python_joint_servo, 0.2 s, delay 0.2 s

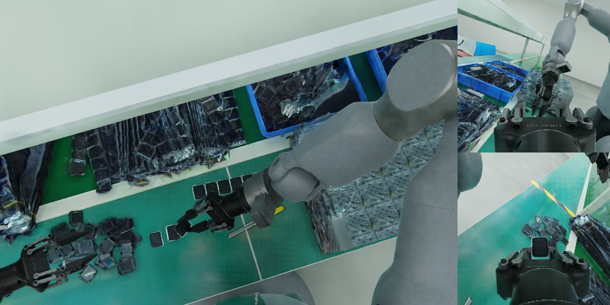R joints -137 -73 53 119 33 19 19, 261 80 154, -8 82 -56, 73 43 52, 28. L joints 151 -25 -83 -107 -71 -8 75, 249 261 283, 23 -96 -16, -91 -27 32, 51. Camera 145 5 1157, 25 -5 -97, -21 -98 0
right.servo_j([-2.390, -1.272, 0.928, 2.081, 0.580, 0.337, 0.326])
right.gripper.move(0.028)
left.servo_j([2.628, -0.436, -1.442, -1.863, -1.240, -0.131, 1.304])
left.gripper.move(0.051)

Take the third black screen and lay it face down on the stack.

right.servo_j([-2.418, -1.285, 0.994, 2.065, 0.741, 0.231, 0.188])
right.gripper.move(0.018)
left.gripper.move(0.052)
